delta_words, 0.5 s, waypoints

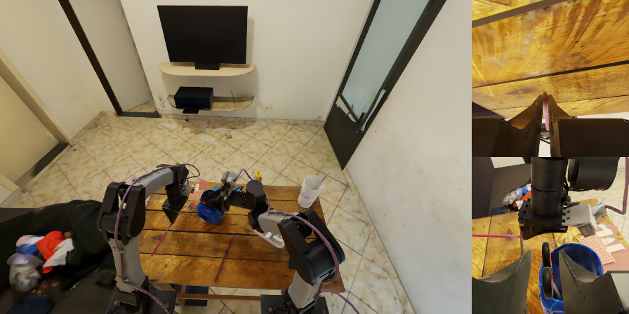R -106 642 409, -97 -1 24, 24 8 97, 30. L -276 781 391, -6 99 -16, 94 0 -34, 6. Camera 832, 0 71 71, 100 0 0

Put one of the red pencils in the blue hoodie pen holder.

R right 19 up 29 near 16 tipnear 13 cw 10 tipright 8 close 1 L right 11 up 21 away 9 tipaway 3 cw 2 tipright 4 close 6
